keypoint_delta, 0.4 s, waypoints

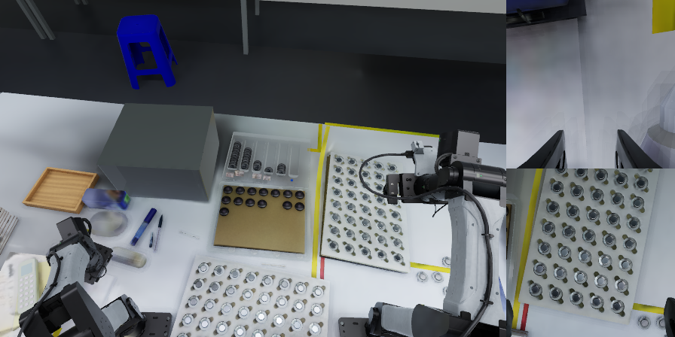R 364 638 372, -1 89 45, 100 1 -1, 98. L -489 898 263, -25 96 8, 30 0 96, 34. Camera 943, -2 82 57, 100 2 0

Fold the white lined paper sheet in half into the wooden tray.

L483516500490498495497497502
